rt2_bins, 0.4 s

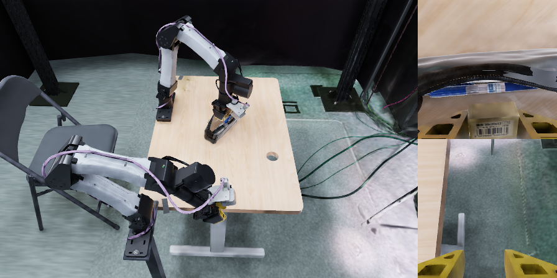R 265 -312 140, 69 0 -72, -1 -100 -1, 29. L 271 180 78, -2 -2 -100, -60 -80 3, 31. Camera 241 -775 953, -2 68 -73, 100 4 0

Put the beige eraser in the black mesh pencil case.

0 128 128 128 128 128 128 175 127 129 116 128 128 128 255
